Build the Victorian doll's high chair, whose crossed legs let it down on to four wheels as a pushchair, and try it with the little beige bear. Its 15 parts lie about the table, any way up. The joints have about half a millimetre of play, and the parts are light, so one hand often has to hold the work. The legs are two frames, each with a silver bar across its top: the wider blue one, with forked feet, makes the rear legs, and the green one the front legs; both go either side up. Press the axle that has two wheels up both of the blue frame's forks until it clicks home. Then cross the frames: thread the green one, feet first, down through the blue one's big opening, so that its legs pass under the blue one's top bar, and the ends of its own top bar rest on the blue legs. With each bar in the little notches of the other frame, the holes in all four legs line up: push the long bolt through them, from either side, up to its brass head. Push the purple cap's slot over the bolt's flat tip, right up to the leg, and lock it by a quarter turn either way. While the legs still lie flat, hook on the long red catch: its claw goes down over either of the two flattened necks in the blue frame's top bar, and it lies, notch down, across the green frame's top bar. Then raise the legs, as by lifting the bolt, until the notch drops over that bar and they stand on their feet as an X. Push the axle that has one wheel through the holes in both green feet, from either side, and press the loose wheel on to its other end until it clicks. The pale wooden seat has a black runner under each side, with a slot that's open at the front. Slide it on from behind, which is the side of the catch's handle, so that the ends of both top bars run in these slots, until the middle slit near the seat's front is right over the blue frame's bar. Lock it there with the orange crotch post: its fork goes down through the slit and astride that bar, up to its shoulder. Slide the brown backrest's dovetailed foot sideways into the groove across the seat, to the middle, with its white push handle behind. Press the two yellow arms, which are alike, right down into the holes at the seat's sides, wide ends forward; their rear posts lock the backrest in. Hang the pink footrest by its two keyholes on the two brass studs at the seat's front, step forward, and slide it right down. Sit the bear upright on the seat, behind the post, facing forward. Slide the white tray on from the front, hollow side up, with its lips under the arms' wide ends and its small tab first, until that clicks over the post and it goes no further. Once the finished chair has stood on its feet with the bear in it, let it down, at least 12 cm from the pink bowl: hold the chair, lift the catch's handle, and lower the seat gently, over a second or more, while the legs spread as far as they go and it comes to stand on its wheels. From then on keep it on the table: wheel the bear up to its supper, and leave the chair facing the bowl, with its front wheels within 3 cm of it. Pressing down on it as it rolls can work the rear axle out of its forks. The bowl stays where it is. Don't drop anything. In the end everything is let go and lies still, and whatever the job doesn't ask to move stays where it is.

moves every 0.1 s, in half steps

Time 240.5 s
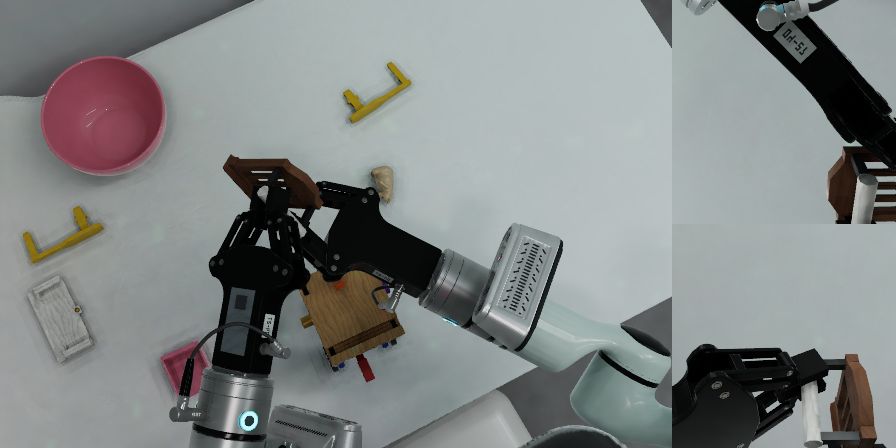C576 R487665296411489544540522589020e597652228 L486650295516489598423561519010e483649162

R486498506
R489500504
R495498502
hold
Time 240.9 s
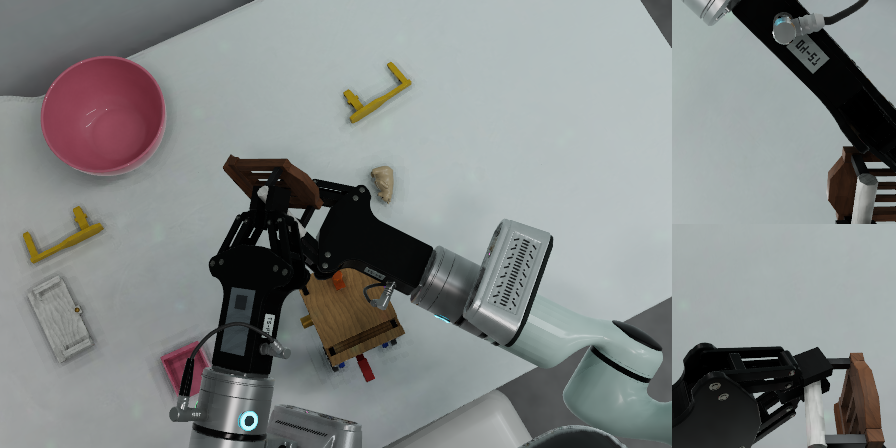C576 R485665297410489543540523589020e597652230 L486650295516489598423561519010e483649162

R499498502500502500480
R499498502500502500480
R500498500500500500490
R500500500500500500493
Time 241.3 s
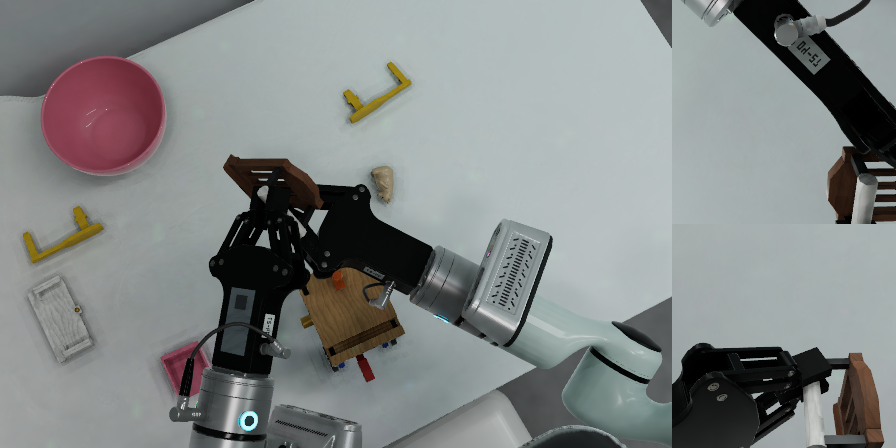C576 R485665297411489544541523589008e597652229 L486650295516489598423561519010e483649162

R500500500500500500493
R500500500500500500493
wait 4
L500500500500500500514
L500500500500500500508
L500500500500500500506
hold
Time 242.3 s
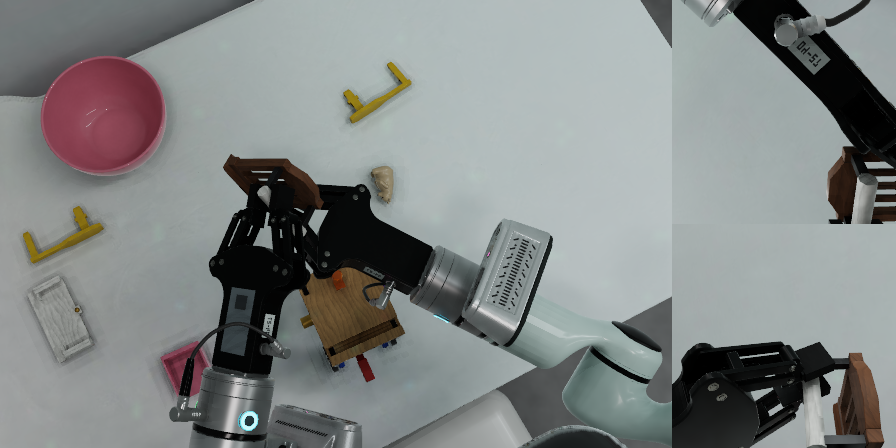C576 R485665297411489544541523589008e597652229 L486650295516489598423561519018e483648161

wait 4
L497502483
L493504465
L491508455499506497528
L490510454499514493528e449486467
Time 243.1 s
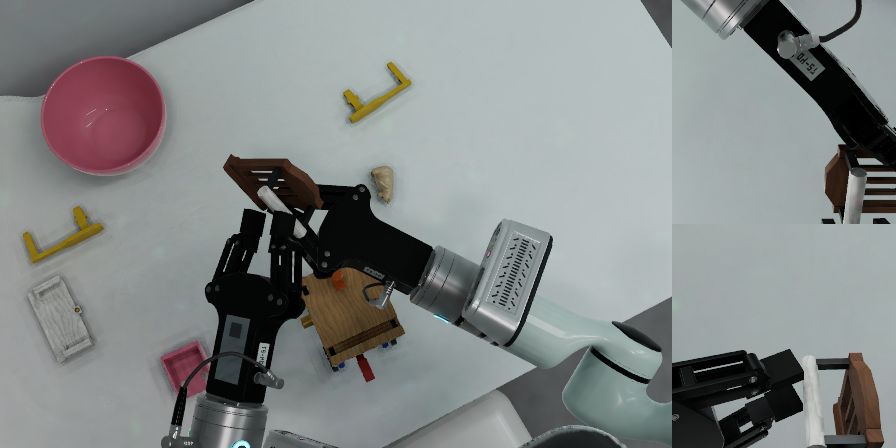C576 R485665297411489544541523589008e598652229 L485651288519488598425562522034e481647158

R526506493503502490493 L492522462498524490519e416494484
R550514485507506481493 L497532471497530487500
R566524484509508473493 L499536479497532487500
R568530485507508468493e563458469 L500536482497532487500
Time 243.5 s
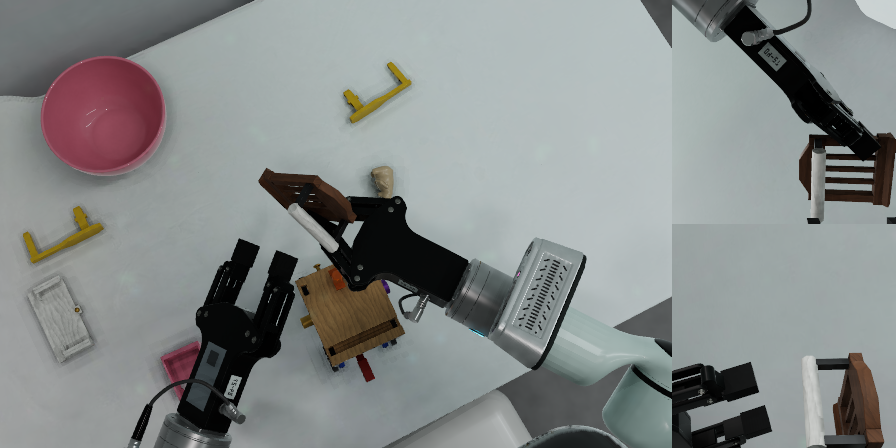C576 R495668295412500547546511588008e605647224 L485657282537487592437570535045e466646158

R550522490506504476493e547468483 L499526488497520492500
R548522489503502477493 L499532488496520491500
R559528490506502471493 L501542485493526487500
R547522492504502479493 L494536490495520493500
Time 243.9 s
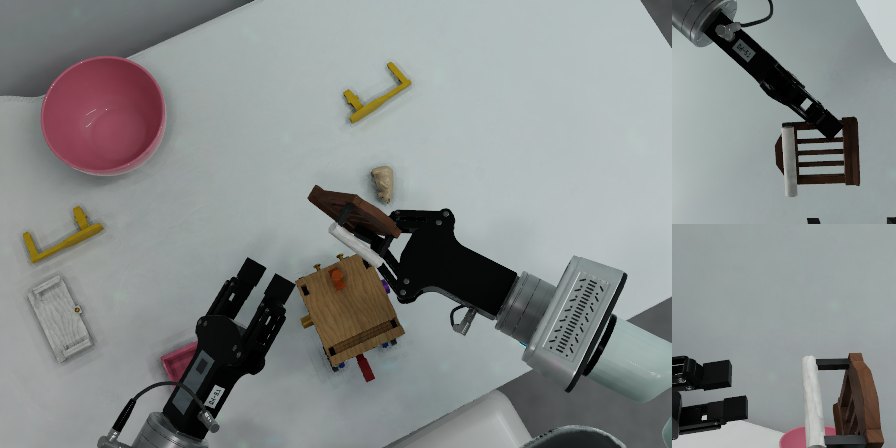C576 R505673293414513549549500587008e615640221 L485665279550488586448575541045e455647165

R547524492503500477493 L496540489493518492500
R556528492502496470493 L498556486488522487500
R544524493500496478493 L496548489488516492500
R535520493498494481493 L500544491488510494500
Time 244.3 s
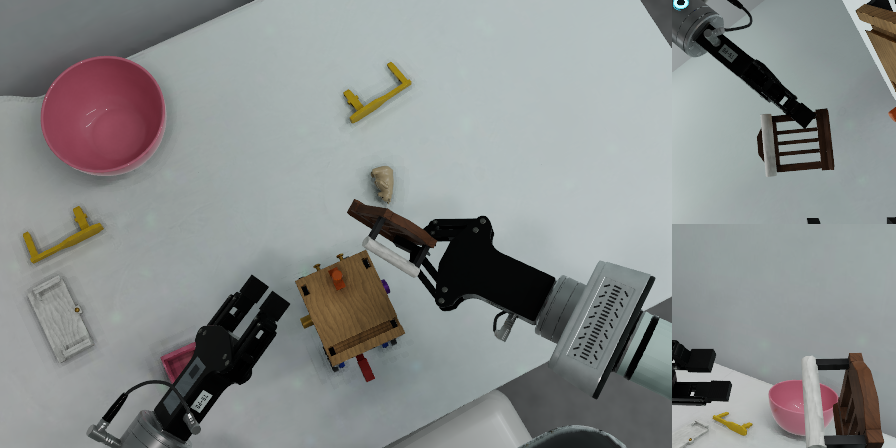C576 R514678291416527547547492588008e623633223 L484674277559490580458581541045e449648173

R539522493497490479493 L500558487482508491500
R542524492500490478493 L499568488479506489500
R540526491498484477493 L502562492479500489500
R540530491496480478493 L502566492476494490500
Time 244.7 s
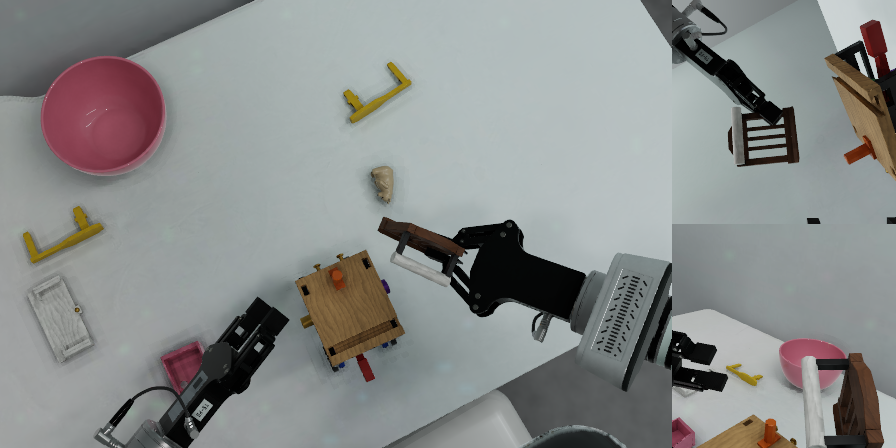C576 R522683290417541539537487592008e632625234 L484687274560499580465589529045e449648178

R532524498498484481493 L502552492479494492500
R529520492496480482493 L502554492479488494500
R530518489494474481493 L501562494475482492500
R533520492495468479493 L504564493471478490500
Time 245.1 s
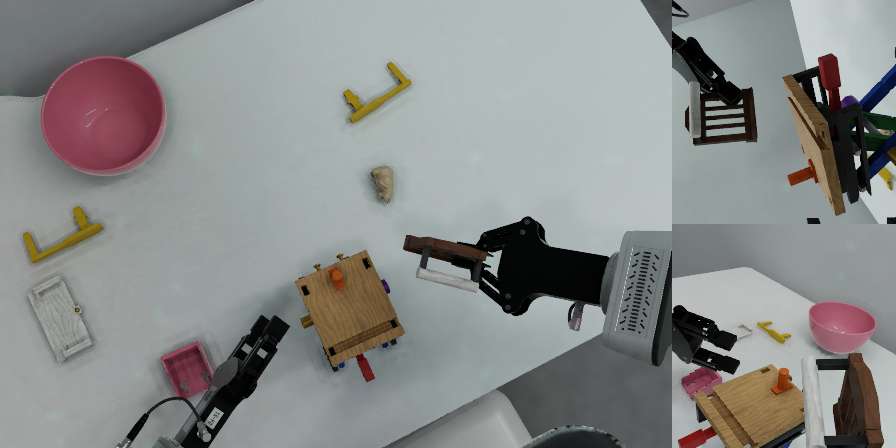C576 R529688288419553524521487597008e637614252 L483700273553510584468594509045e452649174

R530522490494466481493 L504556497472478488500
R524520492496464482493 L504530500486486493500
R521518490495464484493 L504508500496496498500
R515516492494464486493 L504496502
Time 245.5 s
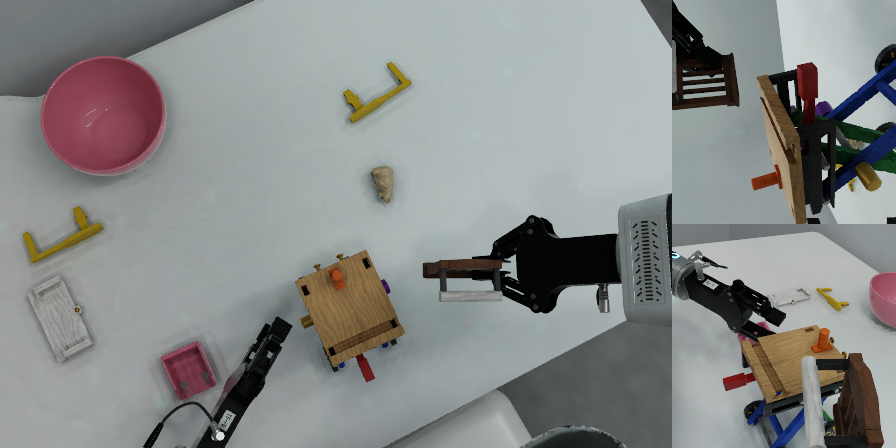C576 R534692285422563502495492600008e634602272 L484705273546516587471596498045e456650171

R511516492496464487493
R502514492495464488493
R495512488495464488493
R486508488497466492493e451496556
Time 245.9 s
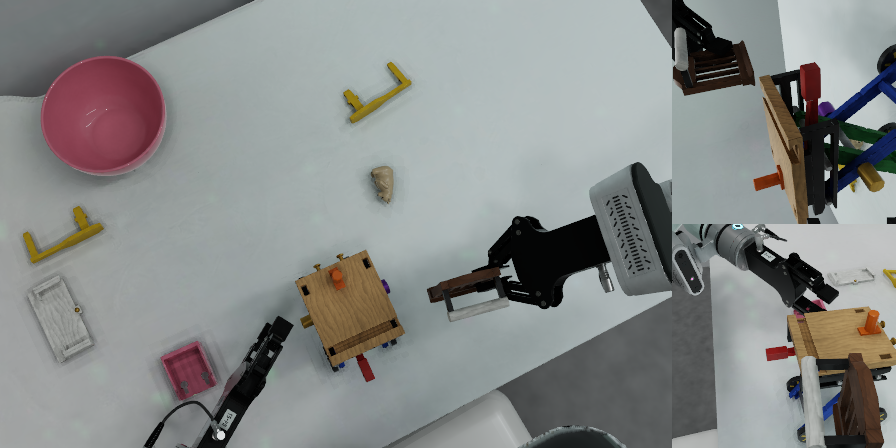C576 R534695283430569480471498596008e625597286 L484705273547516587471596498045e456650171

R480504487498472495493e459502542
R479504489498478495493
R486502493499486497493
R488500496500494500493
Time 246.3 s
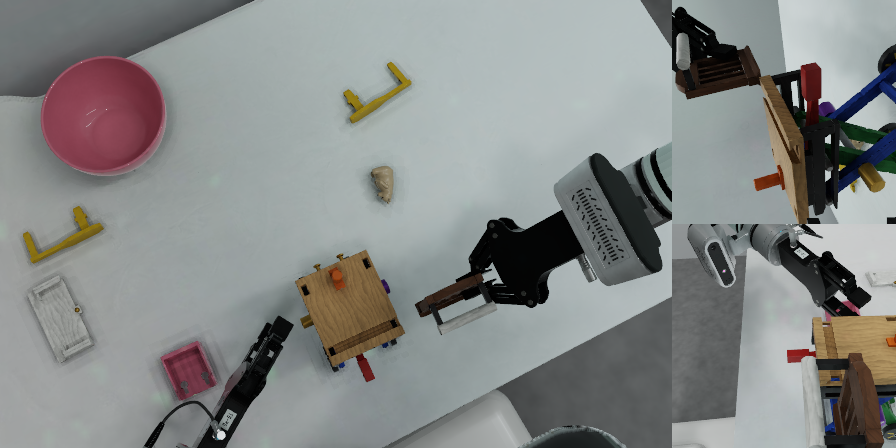C576 R531695281435570471459500591008e618597293 L484705273547516587471596498045e456649171

R490500493
R486500493 Le488496501
R484500492 Le488496501
R486500493
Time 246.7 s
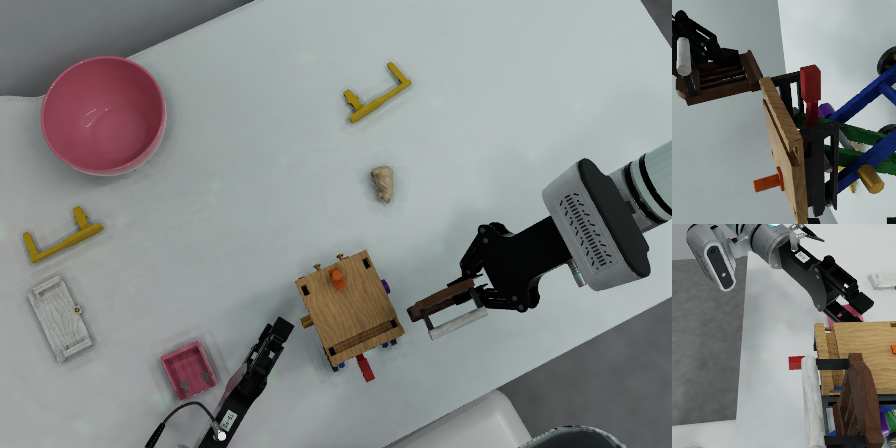C576 R528695280435570471459500591008e617598293 L484705273547516587471596498045e455649171

R491498495
R496500498e505510496
Re505510496
hold
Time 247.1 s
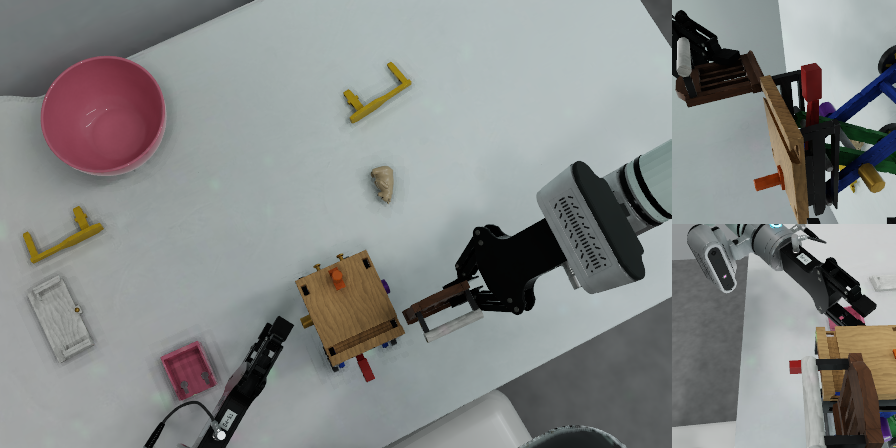C576 R528695279435570470459500591008e617598293 L484705273547516587471596498045e455649171

hold
hold
hold
R498500499 L509494478499504488500
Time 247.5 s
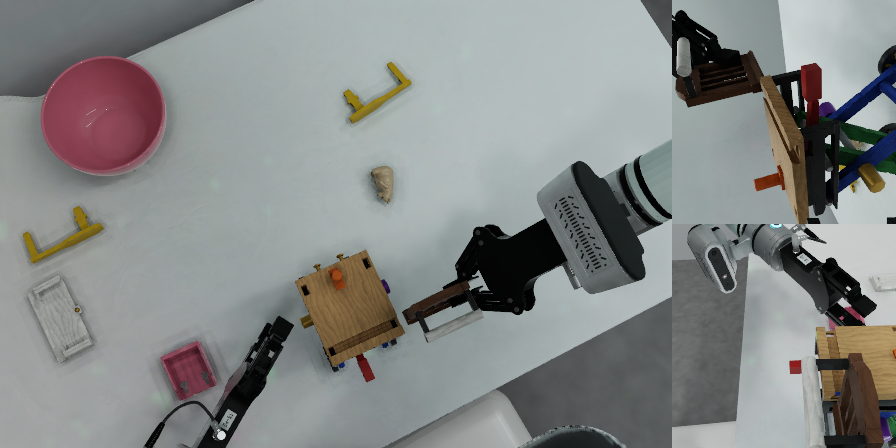C576 R528695279435570471459500591008e617599293 L485705272547515587473596498045e455649171

L519486454501508476500
L524490449500512469500
L527492460498512463500
L534492495501510471500
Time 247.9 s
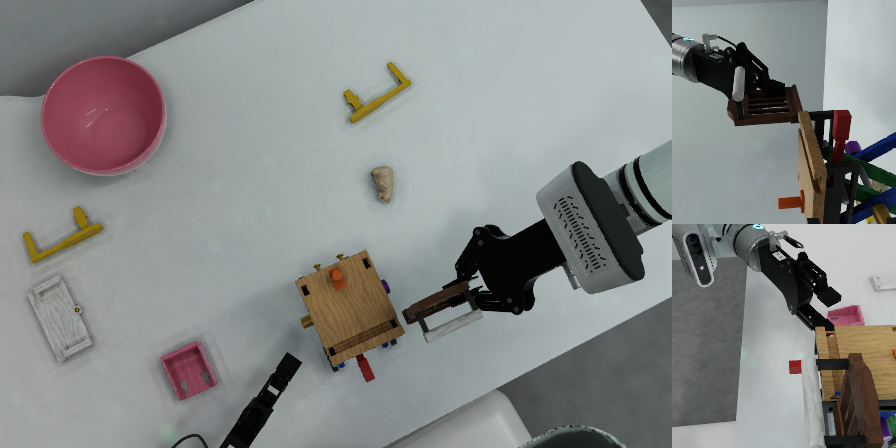C576 R528695279435570471459500591008e617599293 L488703264555506584491600499045e454650176

L536494518500508482500
L528492525501504489500
L519496521
L515500519
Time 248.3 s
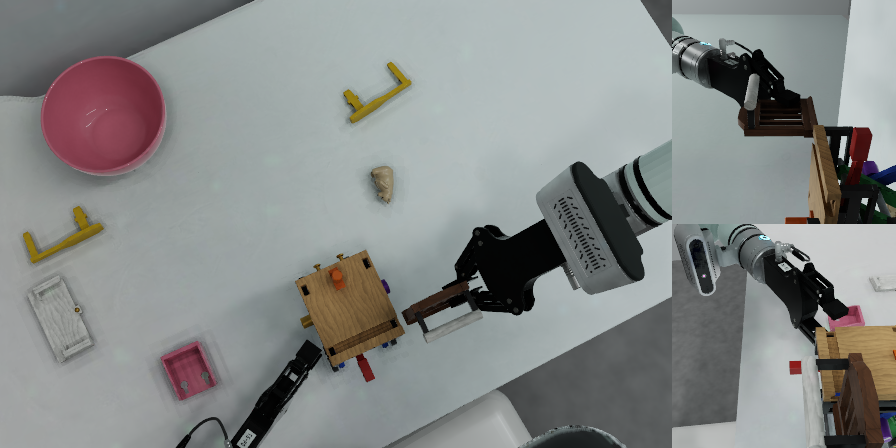C576 R527695279435570471459500591008e617599293 L494703267558501581500600499045e456652185

Re505508494 L512500517
Re505510494 L511498514
L509498513
L509498513
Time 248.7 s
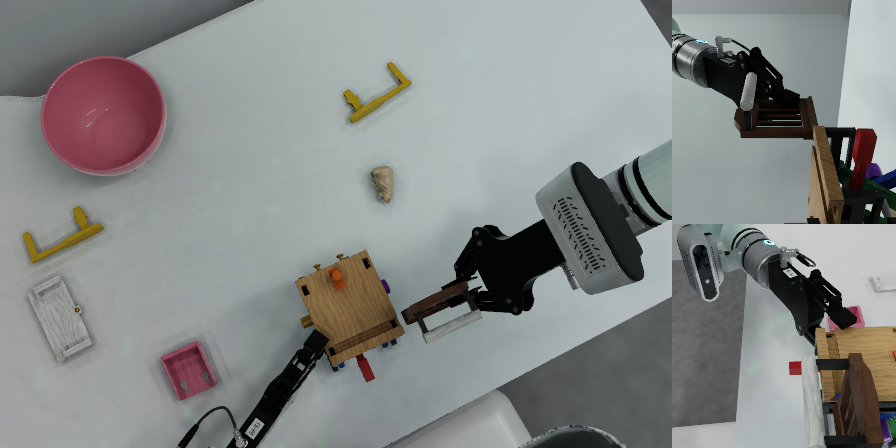C576 R527695279435570471459500591008e618599293 L495703270558501581500600499045e457653186

L511498514
L508498511
L504498506
L503498504
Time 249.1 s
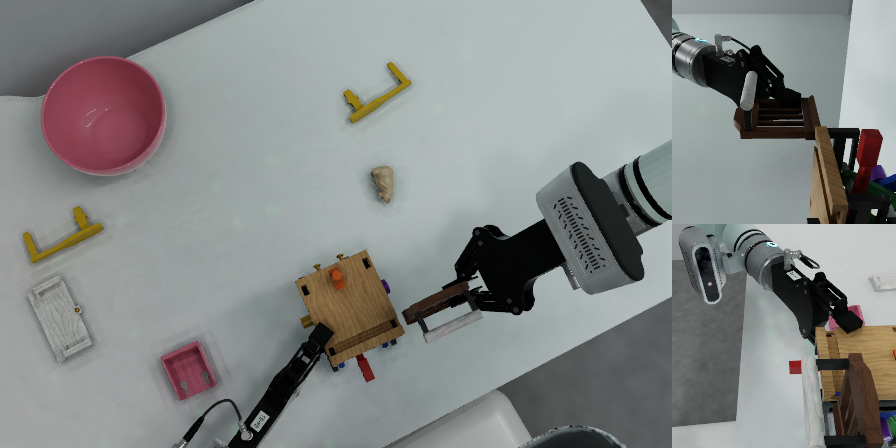C576 R528695279435570471459500591008e618600293 L496703271558501581500600499045e458653187

L501498503500500500460
L501498503500500500460
L500500500500500500467
L501500498500500500467
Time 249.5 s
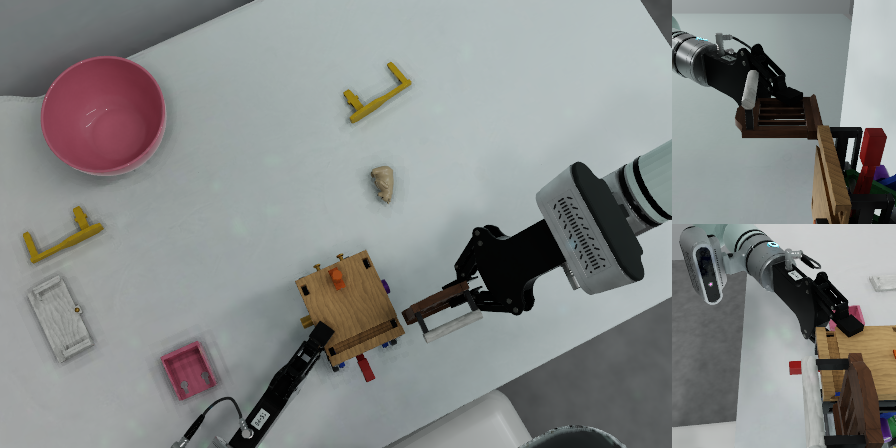C576 R527695279435570471459500591008e618600293 L497702272558501582500600499034e458653187

L500500500500500500467
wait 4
R496500498
R493498496
R491498495
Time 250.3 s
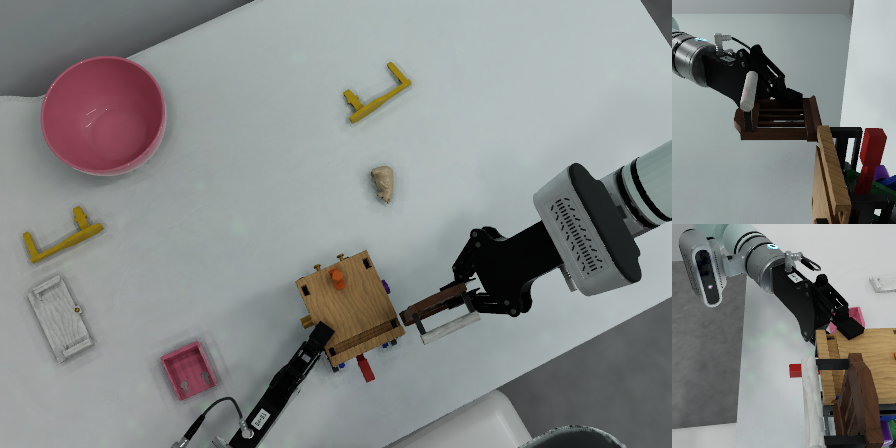C576 R527695279435570471459501591008e618600293 L497702272558501581500600499034e458653187

R493500496
R493500496
R490500497
R492500498
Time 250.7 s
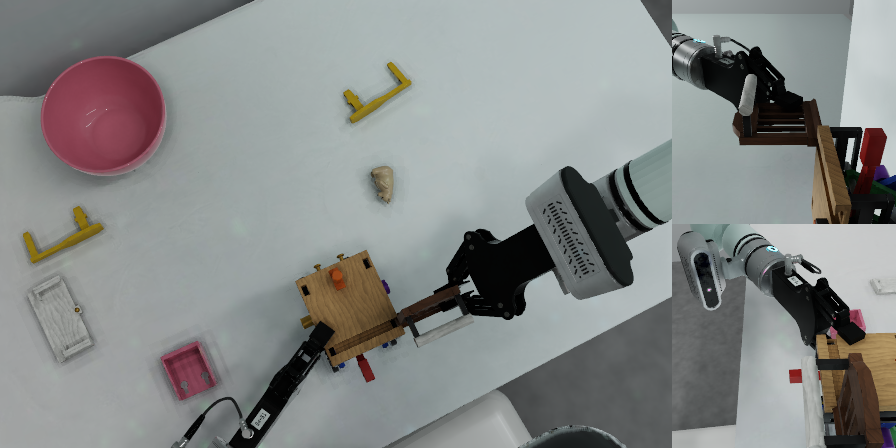C576 R525695278435570471459500591008e617600294 L497702272558501581500600499034e458653187

hold
hold
hold
R493500496
R488500494
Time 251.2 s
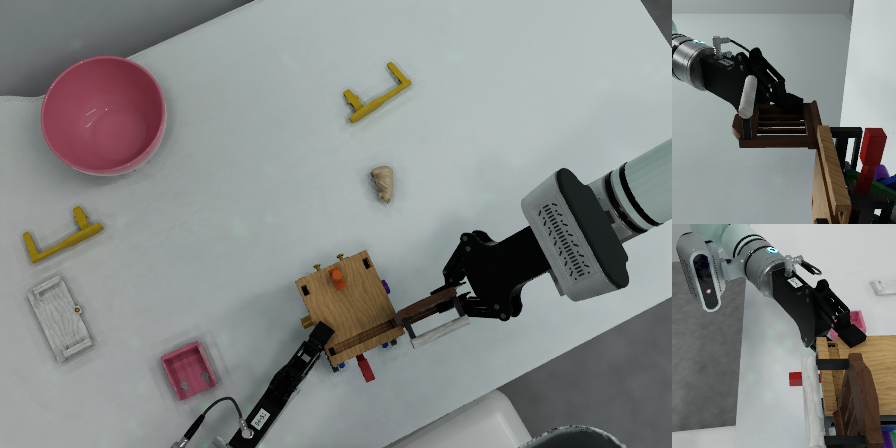C576 R525695278435570471459500591008e616600294 L497702272558501582500600499034e458653187

R484500492
R484500492
R483500494
R483500494
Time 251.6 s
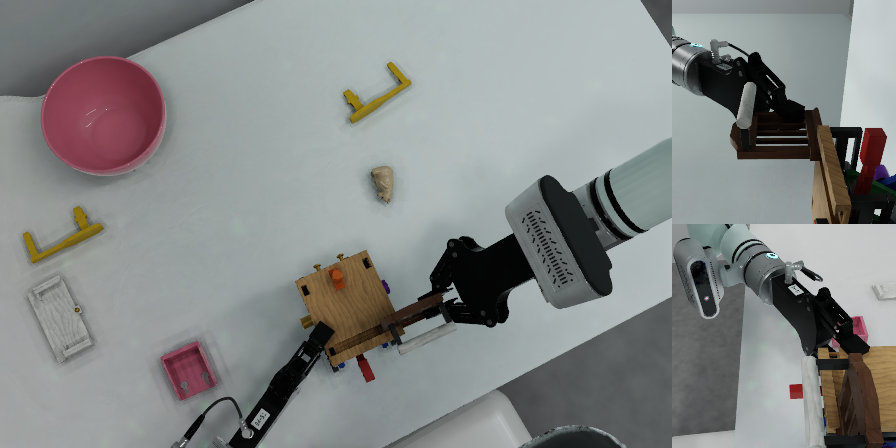C576 R521695276435570471459501591008e613600296 L497702272558501582500600499034e458653187

R481500493
R480500490
R479500489e488510505
R479500492e488512505
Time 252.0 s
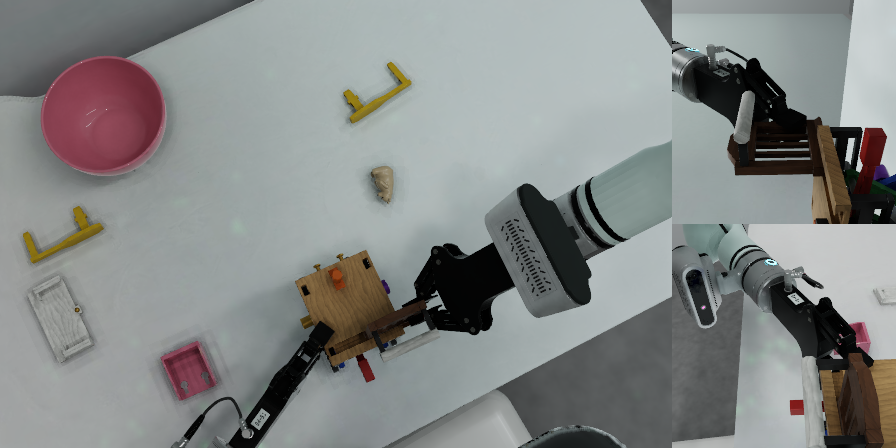C576 R517695274435570471459501591008e610601298 L497702272558501582500600500034e458653187

R479500492
R479500492
R480500490
R484500492
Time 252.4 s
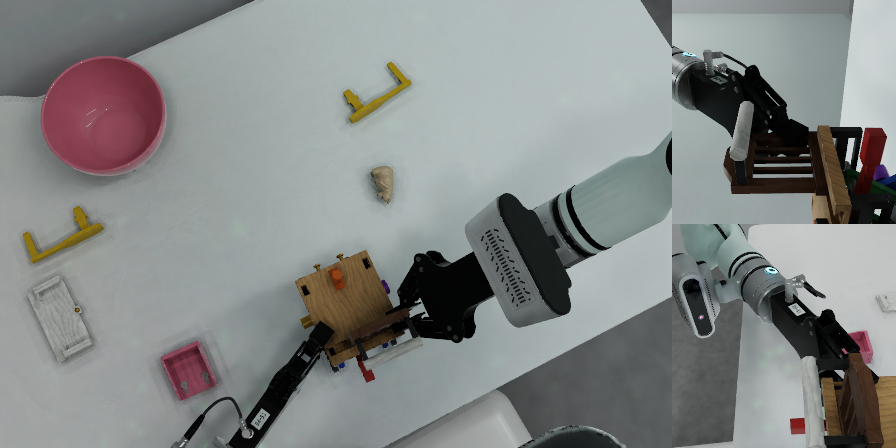C576 R513695272435570471459501591008e607601299 L497702272558501582500600500034e458653187

R488500494
R487500495
R487500495e492508503
R486500493e493510501
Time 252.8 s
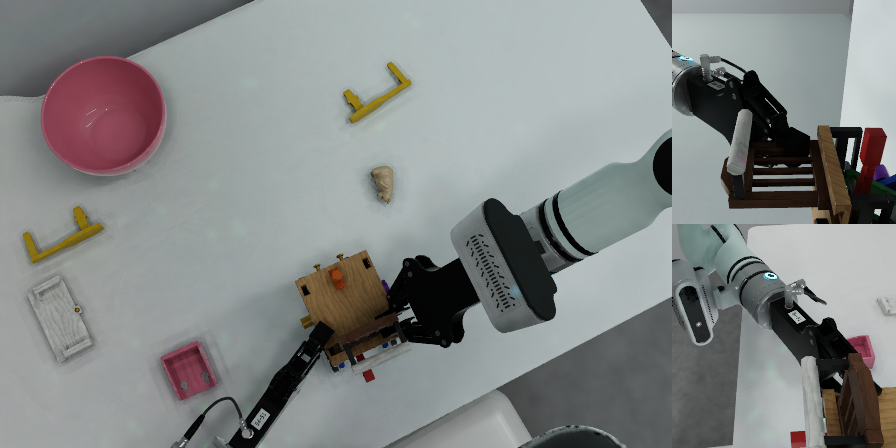C576 R510695271435570471459501591008e605602301 L497702272558501582500600500034e458653187

R491500495
hold
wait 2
R502500501
R504500502
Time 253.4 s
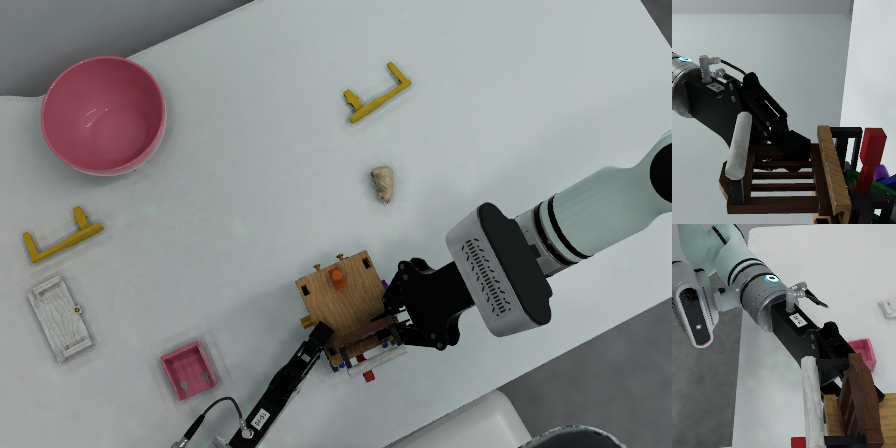C576 R510695271435570471459500591008e604603301 L497702272558501581500600500034e458653187

hold
hold
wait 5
R500500500498500499514 L500500500500500500514
R500500500498500499509 L500500500500500500508
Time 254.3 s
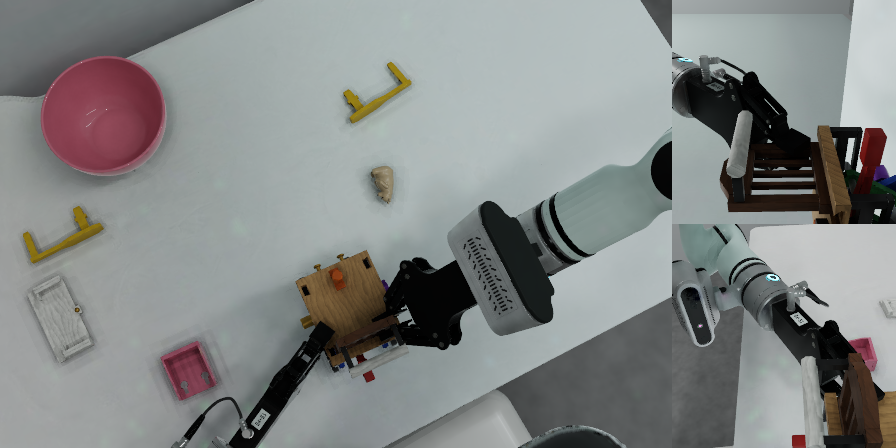C576 R510695271435570470459501591013e605603300 L497702272558501581500600500038e458653187

R499500502500500500506 L500500500500500500506
hold
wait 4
R513486505 L494500490
R526472511 L486500479
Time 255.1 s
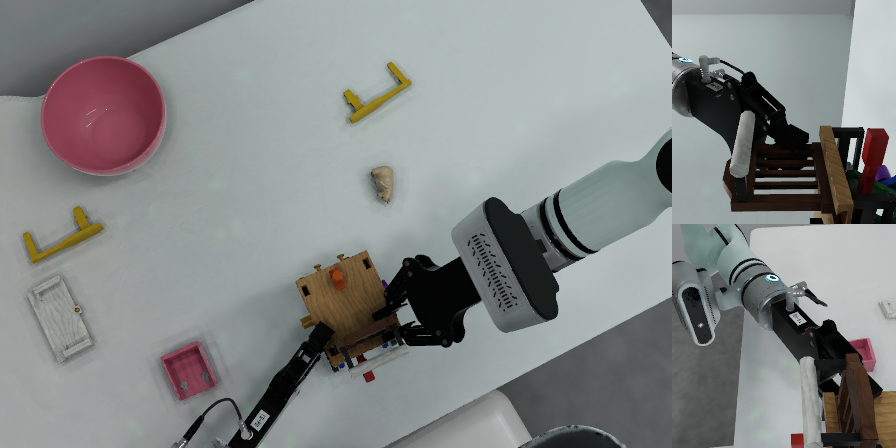C576 R511694271435570470459501591016e606602300 L497702271558500581500600500041e458653187

R529472515506494501504 L478502469
R525476513513486505500 L473502464
R517486511520478506500 L483502476
R510496512524476506500 L494504490
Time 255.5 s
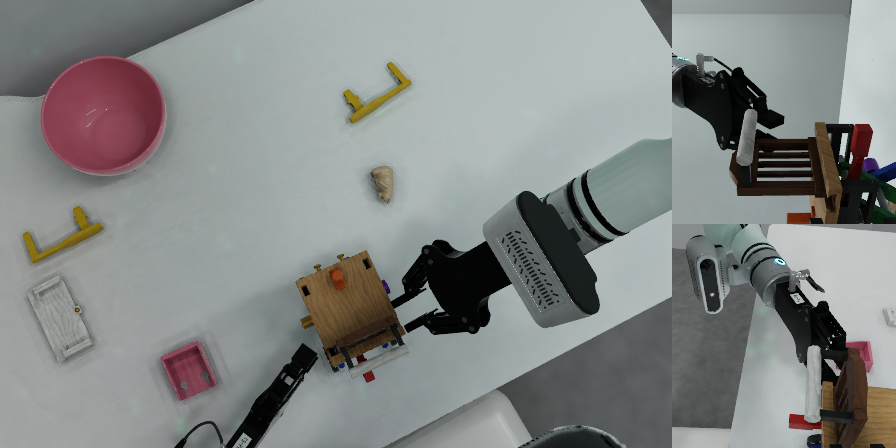C576 R516690274436571470448489585019e611598297 L492702266558501582500600500041e456652185

R504500513527474509500
R504500513527472509500e508510493
R506504514524472506500
R503504515526472506500
